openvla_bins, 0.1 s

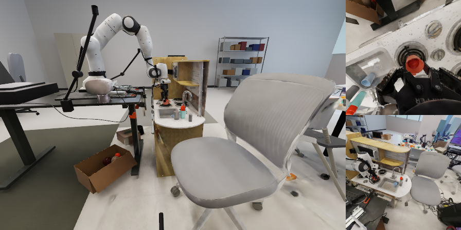R -72 -141 1346, 6 94 34, 26 -35 90, 57. Camera 468, 0 -94 -35

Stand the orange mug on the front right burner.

128 128 128 128 128 128 222
